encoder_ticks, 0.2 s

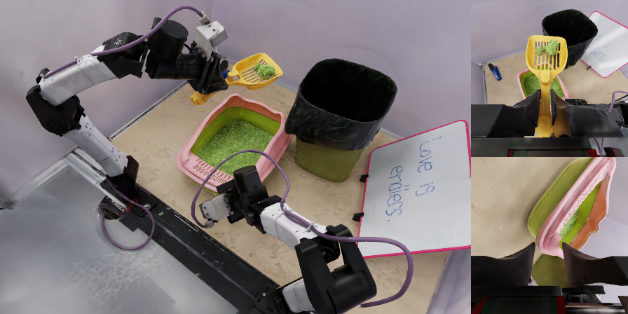R joints 63 72 34 -5 -2 -93, 186 -8 96, 29 66 -69, 28 64 72, 57. L joints -52 68 94 -51 -28 -12, 252 109 391, 86 -34 -39, -37 -93 0, 22. Camera -272 -337 938, 50 39 -78, 61 -79 0
2768,2872,2438,1990,2025,993,57,1457,2819,3118,1466,1732,1912,22

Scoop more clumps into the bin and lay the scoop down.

2766,2873,2440,1983,2022,993,78,1520,2856,3122,1549,1845,1955,0
